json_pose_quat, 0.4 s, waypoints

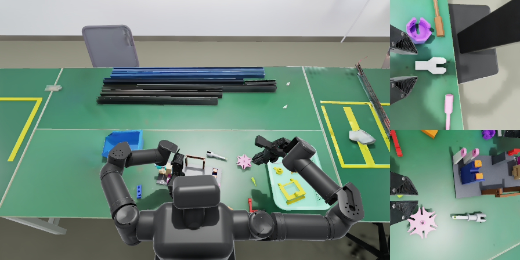R 388 -321 233, 12 41 -91, 96 -27 1, 10. L 235 104 62, -49 7 -87, 14 99 0, 37. Camera -161 -12 1384, 54 1 -84, 1 -100 -1
{"right": {"position": [0.388, -0.321, 0.233], "rotation": [0.129, -0.776, -0.592, -0.175], "gripper": 0.010}, "left": {"position": [0.235, 0.104, 0.062], "rotation": [0.254, -0.066, -0.965, -0.019], "gripper": 0.037}}

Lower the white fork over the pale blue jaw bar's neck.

{"right": {"rotation": [0.129, -0.776, -0.592, -0.174]}, "left": {"position": [0.211, 0.108, 0.020], "rotation": [0.259, -0.067, -0.963, -0.022], "gripper": 0.036}}
